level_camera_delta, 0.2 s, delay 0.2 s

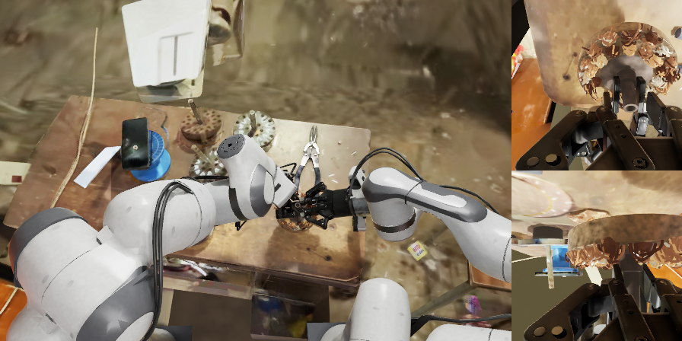R 97 1043 405, -89 46 6, -7 -1 -100, 23. L 89 1014 403, 45 89 -4, 6 1 100, 41. Camera 1170, -2 89 45, 100 2 0

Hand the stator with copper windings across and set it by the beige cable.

R500500500500500500477 L502500500500501499460
